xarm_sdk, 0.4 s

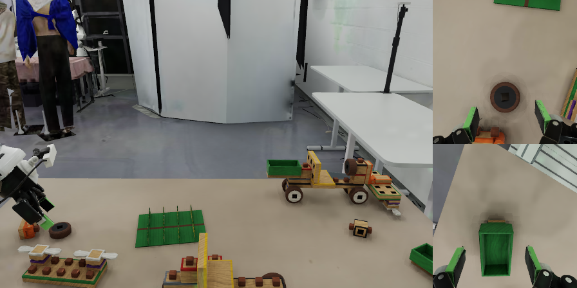R 405 -520 68, 0 0 -100, -42 91 0, 76. L 575 381 53, 19 -46 -87, -92 -39 0, 76. Camera -138 -20 528, 93 -1 -36, -1 -100 0
right.set_servo_cartesian([405.5, -520.1, 68.2, -179.8, -0.1, -154.9])
right.set_gripper_position(796)
left.set_servo_cartesian([574.8, 381.3, 53.4, 179.9, -29.8, -67.2])
left.set_gripper_position(797)

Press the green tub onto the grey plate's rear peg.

right.set_servo_cartesian([405.1, -521.9, 58.5, -180.1, 0.4, -155.0])
left.set_servo_cartesian([575.0, 381.3, 53.5, 179.9, -29.7, -67.3])
